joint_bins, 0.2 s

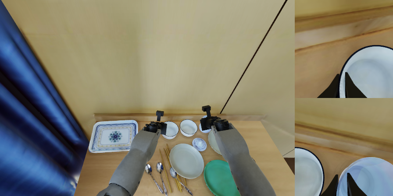R joints -11 -16 7 75 -4 -41 11, 689 -286 96, 67 9 -74, 20 -98 7, 12. L joints 18 2 -27 -62 22 36 -3, 679 -27 51, 59 -34 -74, -31 -93 18, 8. Torso joints -170. Base. Camera 157 60 878, 69 1 -73, 0 -100 -1

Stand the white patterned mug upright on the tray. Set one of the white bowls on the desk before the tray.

128 129 127 128 129 128 128 0 128 128 128 128 128 128 128 0 128 128 128 128
